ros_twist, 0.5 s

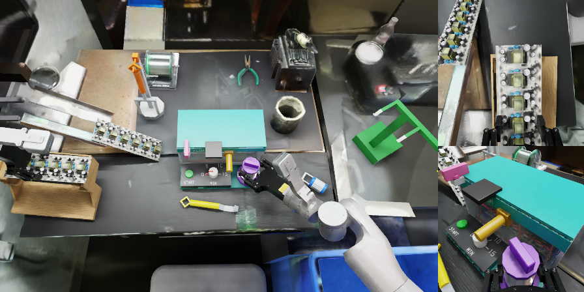R 434 -126 78, 67 62 -42, 68 -73 1, 46. L 425 409 165, 2 -25 -97, -99 10 -4, 52. Camera 150 -1 865, 41 -4 -91, -3 -100 3

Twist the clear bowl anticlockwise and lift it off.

right_twist: {linear: {x: -0.001, y: 0.001, z: 0.000}, angular: {x: -0.01, y: 0.00, z: 0.09}}
right_gripper: {position: 0.036}
left_twist: {linear: {x: -0.006, y: 0.032, z: -0.002}, angular: {x: 0.00, y: 0.00, z: 0.00}}
left_gripper: {position: 0.012}
